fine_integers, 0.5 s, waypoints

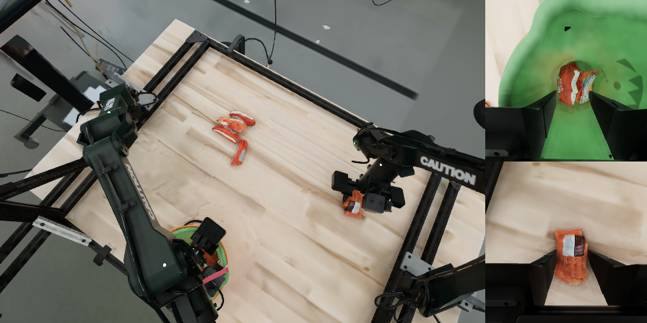R 127 -250 13, -38 -12 -92, -28 96 -1, 48. L -222 31 104, -1 -6 -100, -100 6 0, 47. Camera -119 -28 703, 24 16 -96, 54 -84 0
12711,-25034,1291,3892,-27100,969,4838,-22236,3116,10391,21245,-22543,584,4674

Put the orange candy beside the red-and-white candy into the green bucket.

8463,-21809,9751,1150,-27778,423,546,-18979,4443,18055,20565,-21660,2059,5644
